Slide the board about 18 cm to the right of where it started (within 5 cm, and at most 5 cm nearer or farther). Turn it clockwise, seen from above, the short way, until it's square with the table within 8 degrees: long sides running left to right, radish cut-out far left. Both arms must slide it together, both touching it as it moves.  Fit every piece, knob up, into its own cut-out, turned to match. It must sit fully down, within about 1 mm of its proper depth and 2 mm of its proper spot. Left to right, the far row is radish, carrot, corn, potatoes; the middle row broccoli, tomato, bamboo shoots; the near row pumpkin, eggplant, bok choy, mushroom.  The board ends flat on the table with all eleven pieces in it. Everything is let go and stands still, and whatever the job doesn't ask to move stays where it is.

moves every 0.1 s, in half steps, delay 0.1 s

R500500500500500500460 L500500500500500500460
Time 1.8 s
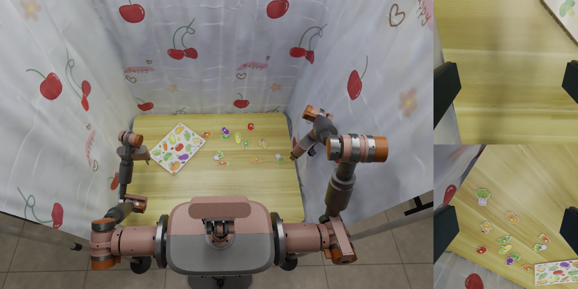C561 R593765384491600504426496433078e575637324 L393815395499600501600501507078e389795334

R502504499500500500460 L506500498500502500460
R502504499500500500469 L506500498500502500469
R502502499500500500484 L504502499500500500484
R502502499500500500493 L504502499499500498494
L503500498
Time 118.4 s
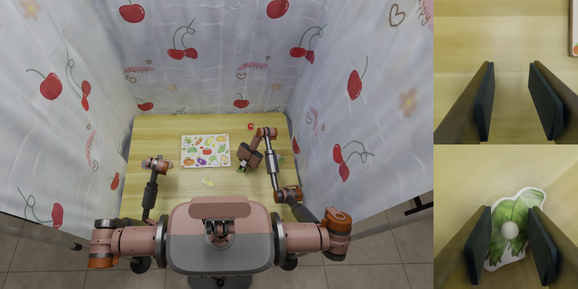C561 R535842396476593471423501564027e573790341 L422824395499594534600501502025e414809309

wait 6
R500462503e498492507
R500396503e491476524
R500382503e488472528
R500438503e493484515
R500486503
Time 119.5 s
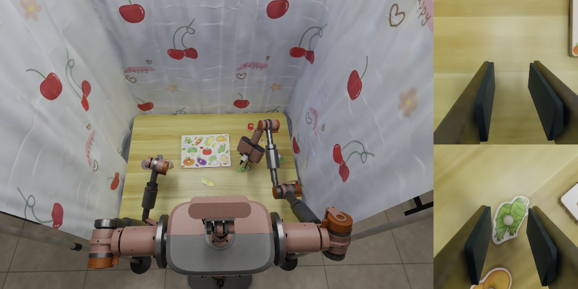C561 R535825396477593471423501564027e572786345 L422824395499594534600501502025e414809309

hold
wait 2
R501502502500502500500e500502497
R498508504502510499500e501506492
R496514508504520499500e501514484
R495520511506528501500e502520476
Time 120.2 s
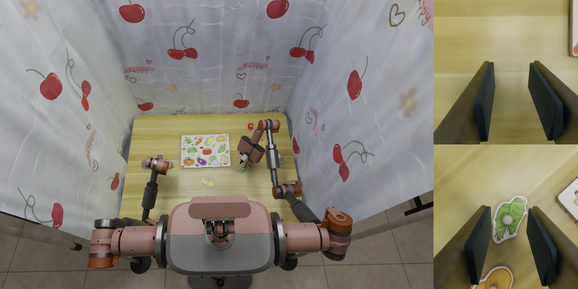C561 R535825397476593473427501568027e572787344 L422824395499594534600501502025e414809309

R497524512506538501500e502526469
R499528516506544501500e502528462
R500528517507550502500e501532457
R504528519508558504500e503534450
R510528520506562505500e503534446
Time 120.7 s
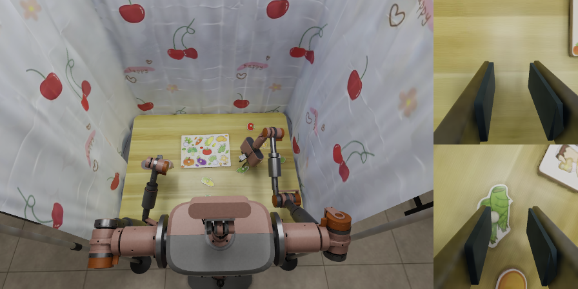C561 R534831401467594490460496592027e572794335 L422824395499594534600501502025e414809309

R515524521506564508500e503532443
R523520521504566509500e503532440
R529516519504568512500e504530438
R535512517505568514500e503528436
R541508512505564514500e503526436
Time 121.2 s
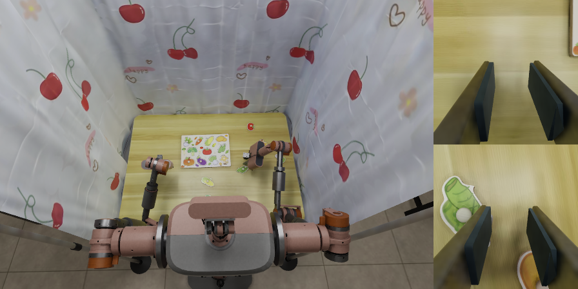C561 R539836408461590517523491597027e573802320 L422824395499594534600501502025e414809309

R545504511505562514500e502522439
R547500510503558515500e503518443
R546496506503554515500e504514448
R546496501504548512500e503512450
R540494500504538512500e501508457
